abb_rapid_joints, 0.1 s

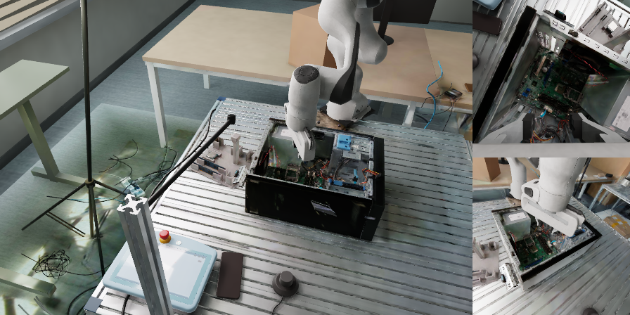R joints 13 21 13 -108 -5 125 99, 555 264 233, -6 -2 -100, -43 -90 4, 42. Camera 1258 901 988, -44 -62 -65, -82 58 0
MoveAbsJ [13.3,21.2,13.1,-107.9,-5.1,124.9,99.4], vmax, fine, tool0;
g_MoveTo 41.6;

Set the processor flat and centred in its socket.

MoveAbsJ [9.3,21.0,13.1,-107.5,-4.0,123.8,89.0], vmax, fine, tool0;
g_MoveTo 43.8;
